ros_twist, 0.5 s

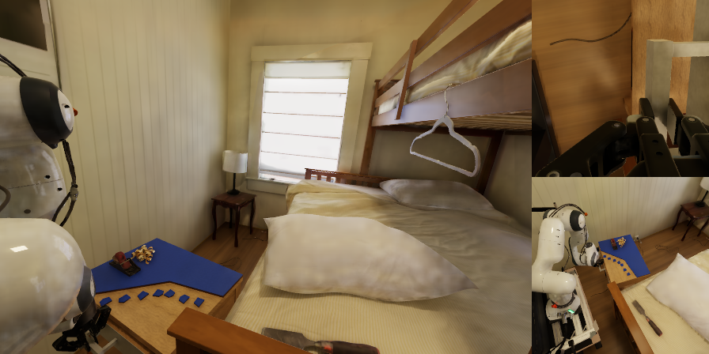R 288 347 -122, 13 3 -99, 99 -8 12, 17. Camera 15 -280 538, 90 37 -24, 39 -92 7

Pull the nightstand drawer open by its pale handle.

twist: {linear: {x: -0.065, y: 0.005, z: 0.001}, angular: {x: -0.01, y: 0.08, z: 0.00}}
gripper: {position: 0.000}
